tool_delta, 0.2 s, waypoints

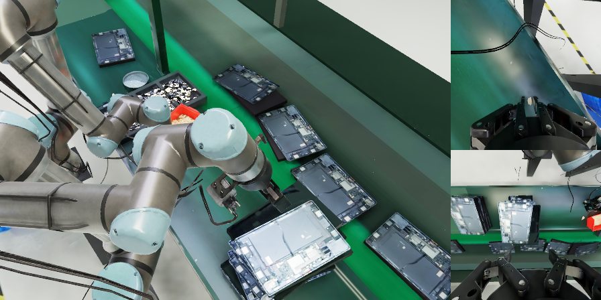R 104 688 455, 37 89 26, -56 -1 83, 87. L -195 1079 795, 0 100 0, -100 0 1, 23. Camera 1096, 1 77 63, 100 -1 0

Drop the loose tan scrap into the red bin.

L500501503500500500499
